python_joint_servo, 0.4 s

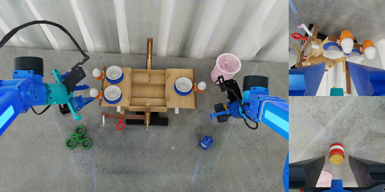R joints -7 126 72 -17 -8 -21, 446 -286 46, 34 8 -94, -25 97 -1, 48. L joints 5 115 76 -27 40 56, 449 171 166, 36 -62 -70, 86 50 0, 42. Camera 145 4 802, 42 0 -91, 1 -100 1
right.servo_j([-0.114, 2.192, 1.263, -0.289, -0.146, -0.365])
right.gripper.move(0.048)
left.servo_j([0.091, 2.002, 1.329, -0.473, 0.700, 0.981])
left.gripper.move(0.042)

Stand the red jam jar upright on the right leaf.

right.servo_j([-0.110, 2.229, 1.280, -0.269, -0.146, -0.361])
right.gripper.move(0.049)
left.servo_j([0.092, 2.000, 1.325, -0.474, 0.701, 0.981])
left.gripper.move(0.043)
